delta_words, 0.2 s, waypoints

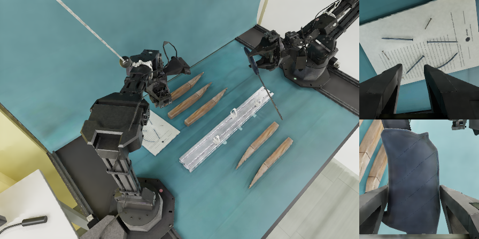R 271 597 674, -91 26 -31, -29 -96 4, 47. L -84 657 521, -1 100 -1, 53 -1 -85, 20. Camera 792, 0 83 56, 100 0 0

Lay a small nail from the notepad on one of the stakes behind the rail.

R left 23 down 6 away 73 tipaway 15 cw 4 tipright 21 close 44 L right 5 down 40 near 16 cw 24
